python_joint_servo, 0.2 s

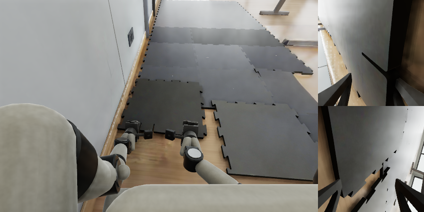R joints 8 17 -40 -96 -74 45 -14, 528 -85 109, 84 -11 -54, 54 -6 84, 74. L joints -8 -2 10 -43 -101 -11 9, 603 194 37, 85 -10 -51, -50 7 -86, 51. Torso joints 11. Base. Camera 64 60 750, 70 0 -71, 0 -100 0
right.servo_j([0.147, 0.303, -0.693, -1.672, -1.290, 0.788, -0.239])
right.gripper.move(0.074)
left.servo_j([-0.141, -0.033, 0.176, -0.748, -1.769, -0.198, 0.164])
left.gripper.move(0.051)
torso.move(0.011)
base.move(0.000, 0.000, 0.000)

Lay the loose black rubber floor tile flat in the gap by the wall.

left.servo_j([-0.145, -0.051, 0.212, -0.741, -1.801, -0.211, 0.169])
left.gripper.move(0.052)
